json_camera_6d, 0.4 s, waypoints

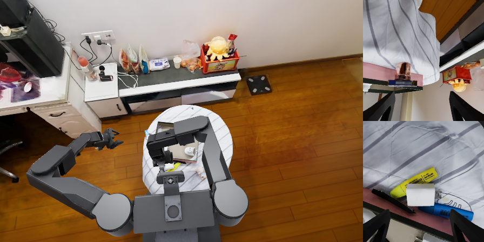R -92 251 1138, 23 57 79, -97 22 12, 70. L -386 106 1199, 56 3 83, -52 -77 37, 64. Camera 1238, -1 -43 -90
{"right": {"position": [-0.092, 0.251, 1.138], "rotation": [0.109, 0.791, -0.602, -0.967, 0.225, 0.120], "gripper": 0.070}, "left": {"position": [-0.386, 0.106, 1.199], "rotation": [-0.649, 0.638, 0.414, -0.519, -0.769, 0.372], "gripper": 0.064}}

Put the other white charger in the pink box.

{"right": {"position": [-0.084, 0.276, 1.179], "rotation": [0.109, 0.785, -0.610, -0.969, 0.221, 0.111], "gripper": 0.071}, "left": {"position": [-0.385, 0.106, 1.199], "rotation": [-0.649, 0.638, 0.415, -0.519, -0.770, 0.372], "gripper": 0.065}}
